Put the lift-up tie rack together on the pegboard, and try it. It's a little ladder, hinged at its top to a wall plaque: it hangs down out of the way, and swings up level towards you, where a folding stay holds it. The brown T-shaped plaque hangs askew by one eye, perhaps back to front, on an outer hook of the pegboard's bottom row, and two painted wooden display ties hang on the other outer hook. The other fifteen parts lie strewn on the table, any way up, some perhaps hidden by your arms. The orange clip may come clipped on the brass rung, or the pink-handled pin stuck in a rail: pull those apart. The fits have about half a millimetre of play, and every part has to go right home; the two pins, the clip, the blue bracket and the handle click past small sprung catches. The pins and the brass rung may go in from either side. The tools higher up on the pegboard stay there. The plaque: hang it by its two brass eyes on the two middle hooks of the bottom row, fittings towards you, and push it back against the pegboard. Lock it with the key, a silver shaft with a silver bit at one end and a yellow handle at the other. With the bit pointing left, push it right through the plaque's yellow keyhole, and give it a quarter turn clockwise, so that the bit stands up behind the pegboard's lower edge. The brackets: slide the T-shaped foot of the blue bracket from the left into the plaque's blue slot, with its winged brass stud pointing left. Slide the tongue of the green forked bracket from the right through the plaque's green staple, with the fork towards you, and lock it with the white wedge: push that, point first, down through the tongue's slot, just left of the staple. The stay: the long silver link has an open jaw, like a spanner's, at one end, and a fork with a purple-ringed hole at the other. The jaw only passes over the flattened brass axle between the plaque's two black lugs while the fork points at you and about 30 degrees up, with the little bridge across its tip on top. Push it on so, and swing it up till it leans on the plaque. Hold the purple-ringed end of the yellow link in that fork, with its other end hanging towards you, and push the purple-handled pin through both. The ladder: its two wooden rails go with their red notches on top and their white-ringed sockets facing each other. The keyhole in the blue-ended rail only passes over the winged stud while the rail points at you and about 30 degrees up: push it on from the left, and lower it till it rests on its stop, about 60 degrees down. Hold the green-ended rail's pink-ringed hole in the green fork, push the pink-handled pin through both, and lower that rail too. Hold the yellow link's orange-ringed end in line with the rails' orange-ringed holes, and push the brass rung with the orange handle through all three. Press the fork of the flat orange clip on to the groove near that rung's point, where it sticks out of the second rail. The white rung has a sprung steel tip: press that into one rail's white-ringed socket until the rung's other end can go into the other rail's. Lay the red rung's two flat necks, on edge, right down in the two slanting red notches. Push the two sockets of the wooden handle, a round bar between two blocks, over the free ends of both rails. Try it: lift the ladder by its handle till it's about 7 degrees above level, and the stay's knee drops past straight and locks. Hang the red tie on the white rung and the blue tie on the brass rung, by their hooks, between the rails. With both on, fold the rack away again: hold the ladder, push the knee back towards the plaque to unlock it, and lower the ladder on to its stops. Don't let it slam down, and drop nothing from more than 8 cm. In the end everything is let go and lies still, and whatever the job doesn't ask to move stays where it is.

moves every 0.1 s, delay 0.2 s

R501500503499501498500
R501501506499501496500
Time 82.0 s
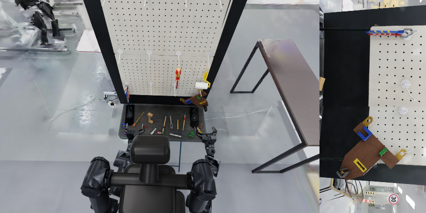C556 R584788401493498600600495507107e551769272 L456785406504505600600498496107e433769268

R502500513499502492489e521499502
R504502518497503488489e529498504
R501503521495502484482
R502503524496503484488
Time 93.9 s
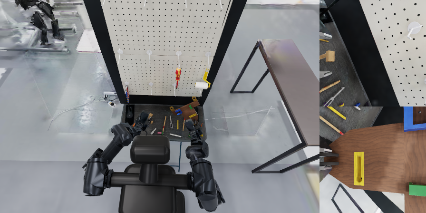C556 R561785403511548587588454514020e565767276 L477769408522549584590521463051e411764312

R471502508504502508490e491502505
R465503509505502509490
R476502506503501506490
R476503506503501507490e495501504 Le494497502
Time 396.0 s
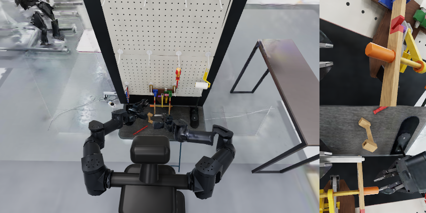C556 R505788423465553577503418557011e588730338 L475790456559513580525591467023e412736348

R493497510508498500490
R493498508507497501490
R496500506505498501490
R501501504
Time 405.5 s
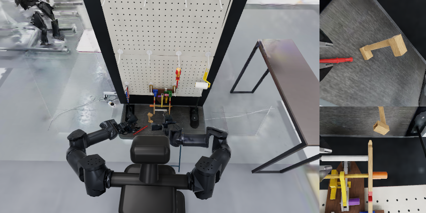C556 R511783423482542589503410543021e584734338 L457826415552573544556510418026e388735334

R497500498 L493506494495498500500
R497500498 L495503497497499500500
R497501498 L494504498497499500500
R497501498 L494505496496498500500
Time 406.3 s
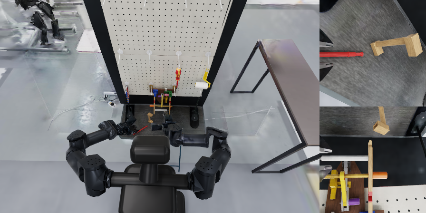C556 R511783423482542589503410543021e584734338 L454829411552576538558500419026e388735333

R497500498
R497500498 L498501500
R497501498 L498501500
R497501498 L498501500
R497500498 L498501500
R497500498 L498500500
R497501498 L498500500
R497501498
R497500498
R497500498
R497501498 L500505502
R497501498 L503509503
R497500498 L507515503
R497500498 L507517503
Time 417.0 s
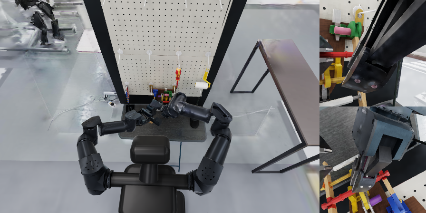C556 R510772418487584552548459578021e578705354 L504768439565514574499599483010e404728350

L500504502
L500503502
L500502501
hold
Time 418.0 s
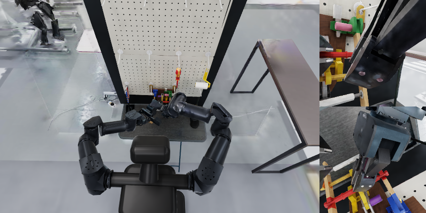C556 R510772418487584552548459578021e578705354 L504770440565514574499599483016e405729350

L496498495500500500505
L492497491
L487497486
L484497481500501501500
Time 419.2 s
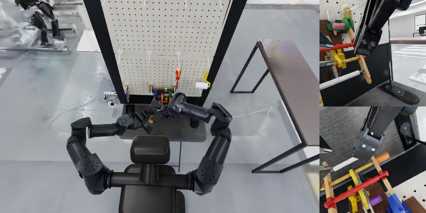C556 R510772418487584552548459578021e578705354 L495772423574522564474596497021e391721345

L490521498506505517500
L490525500505504517500
L491524501506504517500e504501502
L491525501506504517500e504502502
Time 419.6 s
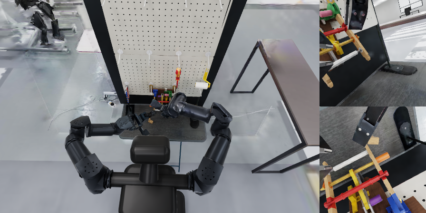C556 R510772418487584552548459578021e578705354 L491781421572535560451587507021e391719346

L490527500505503516500
L491527499505504517500
L491525501506504517500
L491524502506504517500
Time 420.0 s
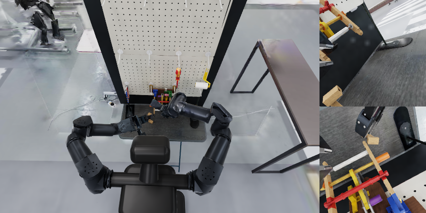C556 R510772418487584552548459578021e578705354 L487793421565547560432571517021e393719347

L490525501506504517500
L490524502506504517500
L490525502506503517500
L491524501506504517500
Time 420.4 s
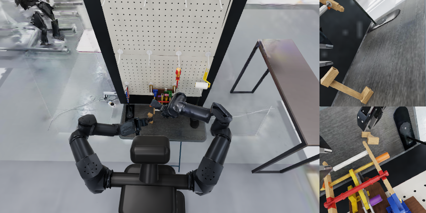C556 R510772418487584552548459578021e578705354 L483804421555557560418551527021e397719350

L491522504506505517500
L491519508506505517500
L492513515505506515507
L494508517504507513507
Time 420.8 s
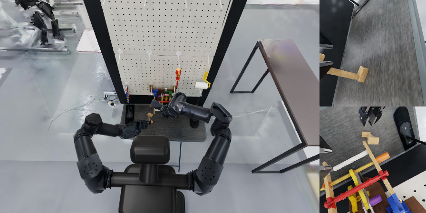C556 R510772418487584552548459578021e578705354 L479814422544564563411527536021e403719353

L495502517504505510505
L497501513503504507507
L497500511503503506506e506500502
L498499511502503505500
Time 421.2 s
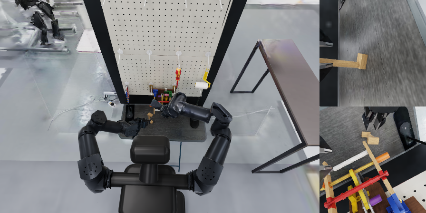C556 R510772418487584552548459578021e578705354 L477817427540568562411513543028e408718355

L499499510501502504500
L500500509502503504500
L499499509502503504500
L498500508502502505500
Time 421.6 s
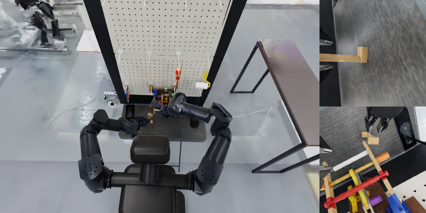C556 R510772418487584552548459578021e578705354 L477818431537569562412505548032e411718357

L499498506502502503500
L500498503
L499498502
L500498502
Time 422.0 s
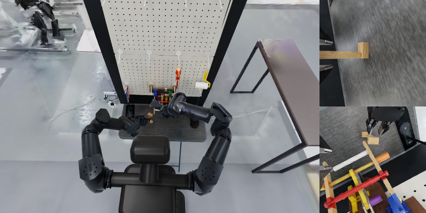C556 R510772418487584552548459578021e578705354 L476818432536570562413500550032e413718357

L500498502
L500498502
L501498501
L501498501
L501498501
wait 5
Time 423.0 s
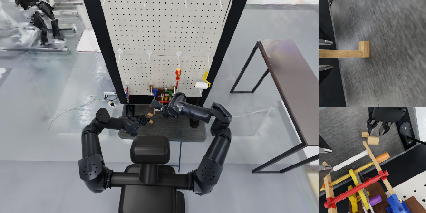C556 R510772418487584552548459578021e578705354 L476818433536569562413500550032e413718357

L502504502
L504508504
L505515506499499500500
L505517506
L504514506
L502511504
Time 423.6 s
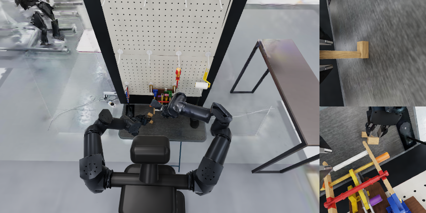C556 R510772418487584552548459578021e578705354 L478822435536570562413500550032e417721357

L502509504
L502509503
L502508503
L501508503
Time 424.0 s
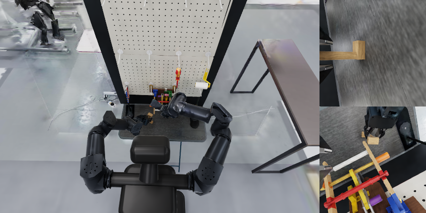C556 R510772418487584552548459578021e578705354 L479825437536570562413500550032e422724357

L501506502
L501505502
L501505502
L500503501e499507496
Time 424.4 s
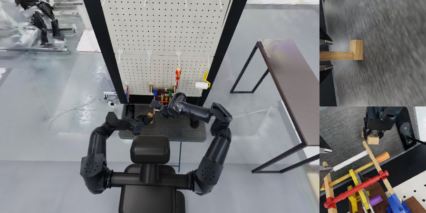C556 R510772418487584552548459578021e578705354 L480827438536570562413500550032e424727356

L499502499e497506497
L497501500499498499468
L498502500499499500468
L498502500499499500479
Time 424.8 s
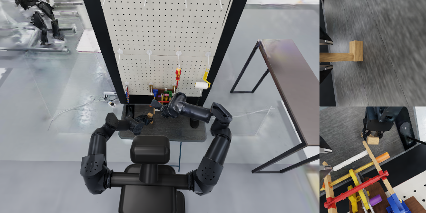C556 R510772418487584552548459578021e578705354 L481827439536570562413500550022e424728356

L498502500500500500486
L498502499500500500486
L498502499500500500486
L499502499
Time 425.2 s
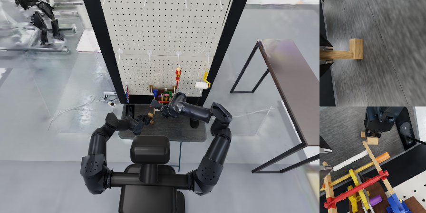C556 R510772418487584552548459578021e578705354 L481827439536570562413500550015e424728356

L499502499
L498502499
L498502499
L499502499
L499502499
L498502499
L498502499
L499502499
L498502499
L498502499
L499501499
L499502499
L498497499
L498493498
R501502498498501500500 L498483497
R502504497497503500500 L498475496500499500490
R503509495494506500500 L500476496498497496490
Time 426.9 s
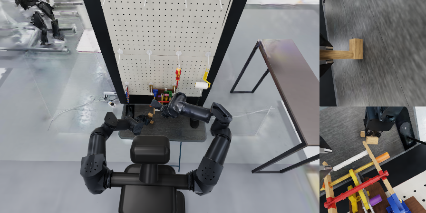C556 R510772418487585551548460578021e578705354 L481825437536570561413500550015e421726356

R504514492492509500500e491499504 L502480495496496492490
R505517491490511500500e489499505 L503490493495494489490
R507516492489512499500 L503496492494492486490
R507517491488513499500 L505501490492492485490
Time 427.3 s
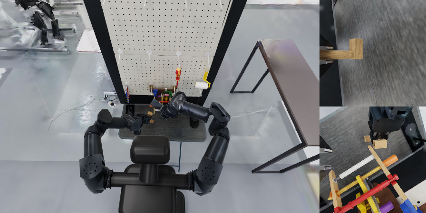C556 R511777415493590543557469576021e575706355 L481817435539570560411511545015e415721357

R506519489488513500500 L504504489492492485490
R506519489488513500500 L505502491493491484490e488516489
R506519489488513499500e488499504 L504504490492491484490e488517488
R507519489488512499500e488498504 L505503491491491484490
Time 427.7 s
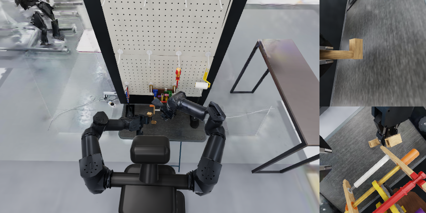C556 R514783410499596527571482568021e570707357 L484817432547567558412534532015e411725354

R509517492489512498500 L507501492492491485490
R508516493490512499500 L509498495493491484490
R506516491491510499500 L510498495492491484490
R505513493493507499500 L509498497492491485490
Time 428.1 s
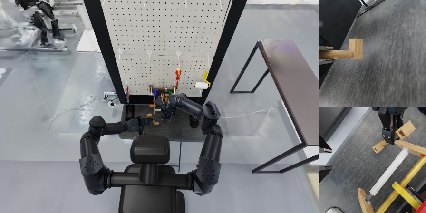C556 R516790406502599510582492557021e565708358 L488817428555562556419557516015e408730350

R504509495496505499500 L510497497493491485490
R502505497498502500500e498495501 L510497497493491484490
R502503499e499493502 L511497497492491484490
R502499501 L510497498492491485490
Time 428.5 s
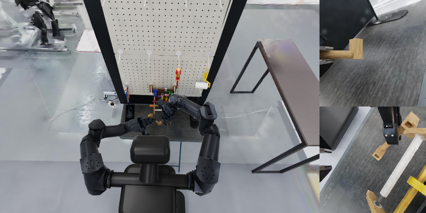C556 R517794403503600503586496551021e563709358 L493815427561555557434575500015e408734348

L511497498492491485490
L511497497492491484490
L511497497492491484490
L510498497492491485490
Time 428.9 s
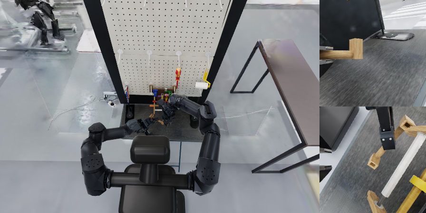C556 R517793404503600503586496551021e563707358 L498813426566547559453587483015e409738345

L511498497492492485490
L511498497492491485490
Re499493501 L511498497492491485490
Re499493501 L510496497493492486490
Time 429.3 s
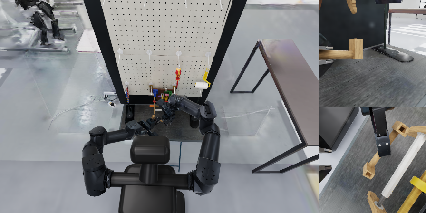C556 R517793404503600503586495551021e563707358 L502811425568539562476592468015e411743342

R502500501 L508495499494494488490
L504497500497496493490
L502497501499498497490
L500496502499498498490
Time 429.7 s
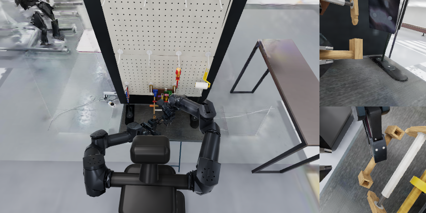C556 R517793404504600503586495551021e562706359 L506809424569533565494591460015e412746340

L501494503
L500495503499499499490
L498496503
L498494504
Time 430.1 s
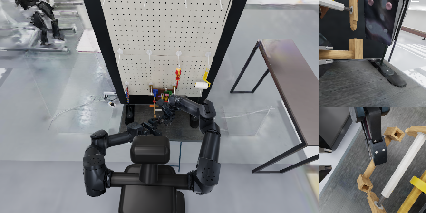C556 R517793404504600503586495551021e562706359 L507807425569532565497591458015e413746340

L497497503
Re499495501 L497499502
Re499495501 L497500502
R500498501 L497500502
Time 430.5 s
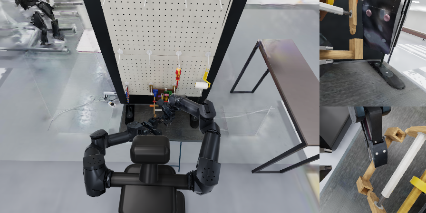C556 R517794404503600503586496551021e562705359 L507805426569532565497591458015e412746340

R499498500 L497501502
L497501502
L497501502
L498500501
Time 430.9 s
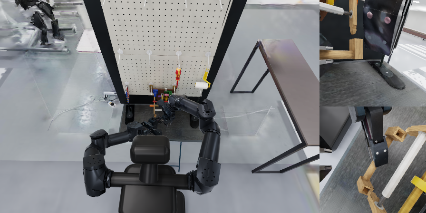C556 R517794404504600503586496551021e562704359 L507805426569532565497591458015e412746340

L498500501
L498500501
L498501501
L498501501
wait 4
L498499501
L498498502
L498496503500501499490
L499494503
L498496503
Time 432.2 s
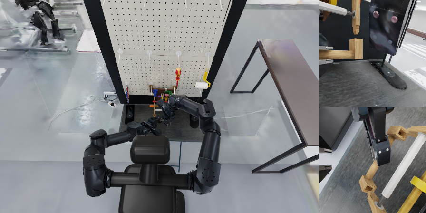C556 R517793404504600503586495551021e562704359 L506805426569532565498591458015e412745340

L500497501
L501497500
L501496501
L501495502
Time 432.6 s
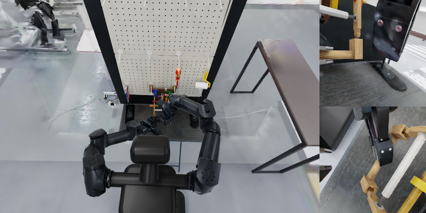C556 R517793404504600503586495551021e562704359 L506804427569532565498591458015e411745341

L501495502
L501494502
L501494502
L501493503
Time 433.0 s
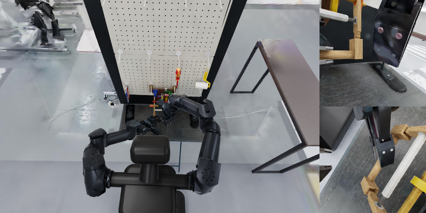C556 R517793404504600503586495551021e562704359 L506803428569532565498591458015e411744341

L501492503
L501490504
L501489505
L500490505
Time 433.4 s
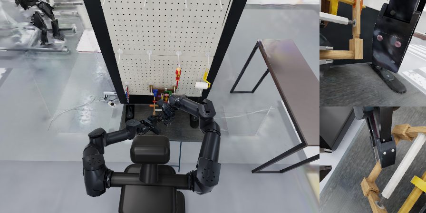C556 R517793404504600503586495551021e562704359 L506801428569532565497590458015e411744341

L500491504
L501494503
L501494503
L501494503
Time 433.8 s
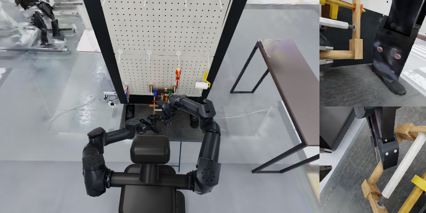C556 R517793404504600503586495551020e563704359 L506800429569533564497590457015e410743342

L501494503
L501494503
L501494503
L501495503
L501495503
L500496503
L500496503
L500496503
L500496503
L500496503
L500496503
L500496503
L500496503
L500496503
R501501501501500501500 L500496503
R501502502502499503500 L500496503
R503505503504496507500 L500496503
R505508503506494510500 L500496503
R507510503507494513500 L500495500499500499490
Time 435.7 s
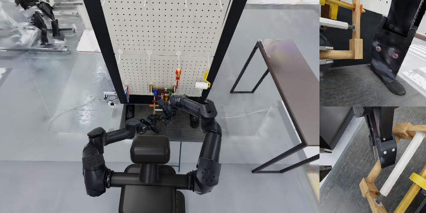C556 R518794405499600507584497553020e567705357 L506800429569533564497590457015e410743342

R507511504507493514500 L500493498497500500490
R509511504507493514500 L500490491493500500490
R508511503508493514500 L500487485489500500490
R509511502508493513500 L501484480486500499490
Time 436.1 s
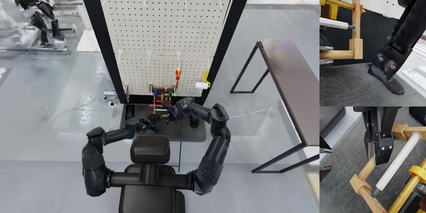C556 R520797409478596518578506562020e581708352 L505798427569537562497588452015e407742341

R510512502507493513500 L502481477485501499490
R509514503507493513500 L502479478485501500490
R508516504507493513500 L501478479484500500490
R504517506507493513500 L501476480484500499490
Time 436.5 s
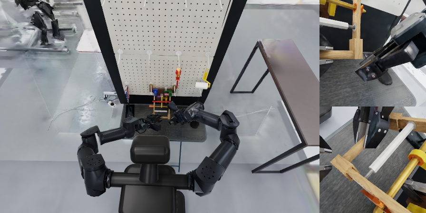C556 R522800413457586527569511572020e591712345 L505792418569551552496574433015e401739341

R503518509507493512500 L501475482485501499490
R502519511507493512500 L500475484485501500490
R501520512507493513500 L500474486485500500490
R499521511507493513500 L500473488485500500490
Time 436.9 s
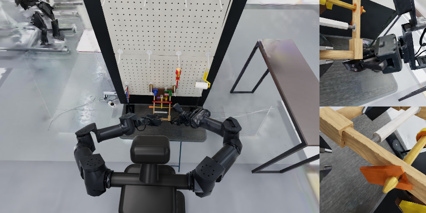C556 R522804418438572531557514581020e593719340 L505784410569562537496555416015e398734342

R498521511507493512500 L500473489485500500490
R497519511506494511500 L500472491485500500490
R497518511505495510500 L501472492485500500490
R498515507504496507500 L501471494485500500490e510492511
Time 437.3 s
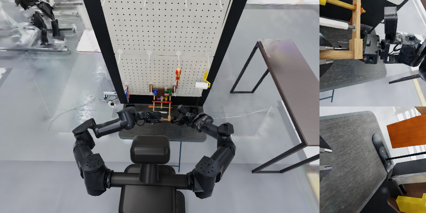C556 R521810424422554531545514588020e586729340 L505774404568570521496532405015e398730345

R498512504502498504500 L501471496485500500490e512491512
R498507501 L501474498485500500490
R499503500 L501477500487500500490
R500502499 L501487502493499500490
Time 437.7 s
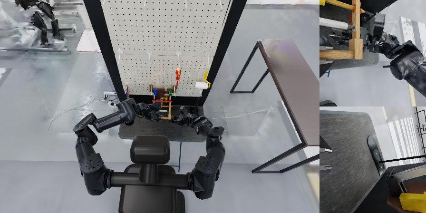C556 R521814426417547530540513591020e576737341 L505762401568573504495510401015e402725350

R500501499 L500490502494499500490
R499501498 L499490502492500501490
R499501498 L500490502494500501490
R500502499 L500493502496499500490
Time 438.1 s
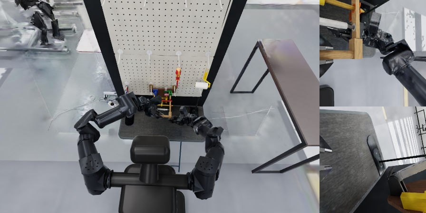C556 R521813426417547530540513591020e575737341 L505756400568573495495497400015e405721353

R500502499 L499495502495499500490
R500502499 L499495502495500500490
R500502499 L500498501
R500502499 L500500501
